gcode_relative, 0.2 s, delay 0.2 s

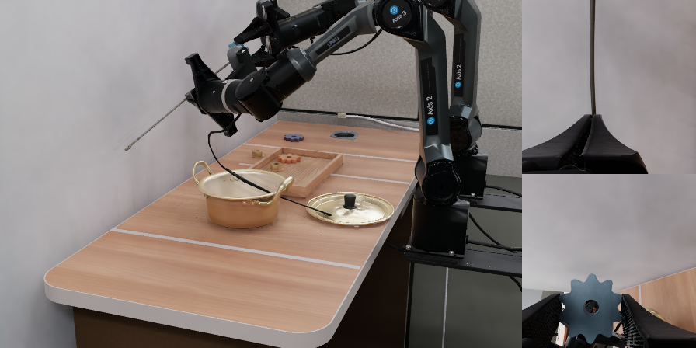R 433 -24 280, 59 76 -28, 5 -38 -92, 52. L 466 128 216, 84 -52 -15, -34 -29 -90, 3. Camera -157 1268 484, 37 -87 -31, -92 -39 0

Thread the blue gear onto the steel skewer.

T1 G91 G1 X0.0 Y0.5 Z-0.4 A0.0 B0.0 C0.0 S11.7
T2 G91 G1 X0.0 Y0.0 Z0.0 A0.0 B0.0 C0.0 S0.0
